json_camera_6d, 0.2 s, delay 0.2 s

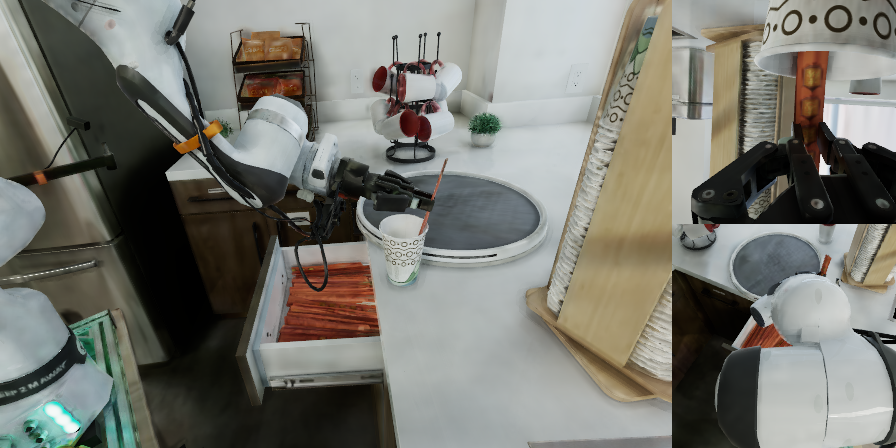R 159 -40 612, 95 30 -13, 26 -46 85, 20. Camera 459, -7 -86 -50
{"arm": {"position": [0.159, -0.040, 0.612], "rotation": [-0.190, 0.836, 0.514, 0.261, -0.462, 0.848], "gripper": 0.020}}

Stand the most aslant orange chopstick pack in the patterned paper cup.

{"arm": {"position": [0.162, -0.038, 0.620], "rotation": [-0.189, 0.832, 0.521, 0.257, -0.471, 0.844], "gripper": 0.038}}
